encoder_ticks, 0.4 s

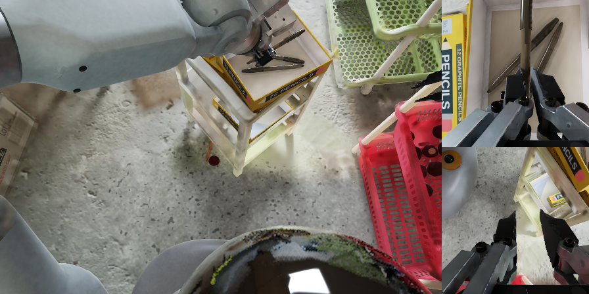R joints -80 -47 34 82 83 26 -82, 433 -280 699, -5 63 -78, 97 23 12, 22. L joints 95 73 -68 -102 -129 28 0, 546 -17 625, 43 -33 -84, -79 -59 -18, 8. Camera 115 38 1232, 32 3 -95, 11 -99 0
1137,1516,2435,2984,2988,2341,1109,22,3129,2875,1270,886,577,2372,2044,8

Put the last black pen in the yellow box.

1137,1516,2435,2984,2988,2341,1109,23,3167,2912,1280,910,608,2368,2051,0
